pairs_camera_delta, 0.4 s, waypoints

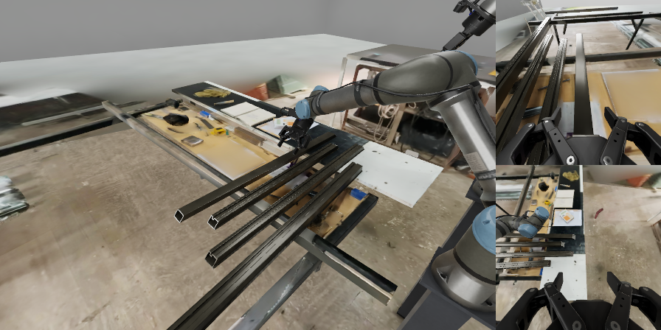R 730 -407 947, -34 52 78, 73 -39 57, 88. L 172 -66 1122, -53 85 1, -65 -42 64, 88. Camera 711, 0 -82 -57

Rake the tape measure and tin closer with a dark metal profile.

L: position x=+5 y=+4 z=+11 rotation rx=+0.0 ry=-1.4 rz=+1.0
